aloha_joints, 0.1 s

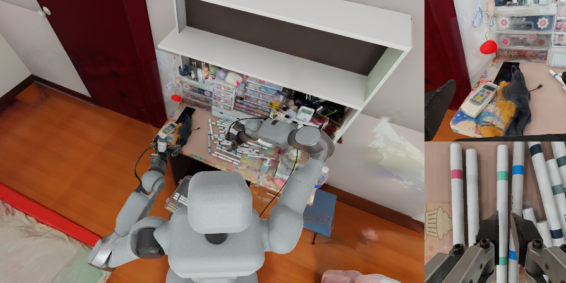R joints 52 61 -114 83 91 -26 -27, 566 -110 33, 15 31 -94, 89 -45 0, 15. L joints 64 -48 -21 -131 -51 32 -29, 545 220 212, 96 -12 -23, -12 -99 0, 100. Camera -182 31 1235, 56 -3 -83, -3 -100 2
[1.117, -0.844, -0.369, -2.295, -0.888, 0.564, -0.510, 1.00, 0.909, 1.056, -1.987, 1.451, 1.582, -0.461, -0.475, 0.15]

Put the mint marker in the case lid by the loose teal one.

[1.117, -0.844, -0.369, -2.295, -0.888, 0.564, -0.510, 1.00, 0.909, 1.076, -2.016, 1.452, 1.602, -0.440, -0.461, 0.14]
